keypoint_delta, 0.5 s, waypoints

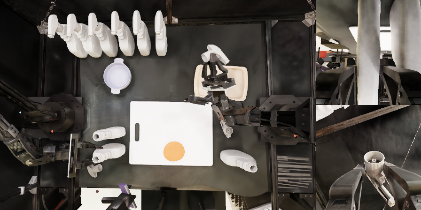R 127 632 199, -33 -28 90, 30 -93 -18, 30. L -269 726 -137, 87 50 -3, 3 1 100, 36. Camera 856, -7 100 7, 100 7 0

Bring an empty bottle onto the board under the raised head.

R500500500509473495491528505 L515462491504490464507489535
